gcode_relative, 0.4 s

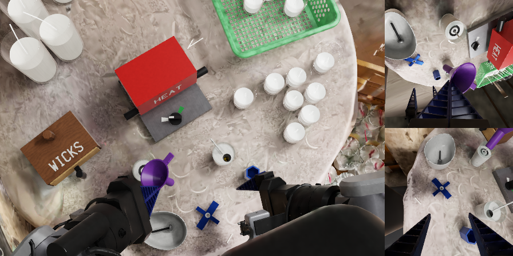R 166 -80 88, 29 58 -76, 96 -17 24, 68. L 264 74 167, 25 -51 -82, 93 -12 35, 2. Camera 184 30 1044, 18 -8 -98, -41 -91 0

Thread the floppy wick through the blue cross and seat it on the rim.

T1 G91 G1 X8.4 Y34.0 Z-12.9 A-8.2 B9.0 C21.0 S74.4
T2 G91 G1 X1.7 Y46.7 Z-9.5 A-3.7 B13.6 C19.8 S0.0
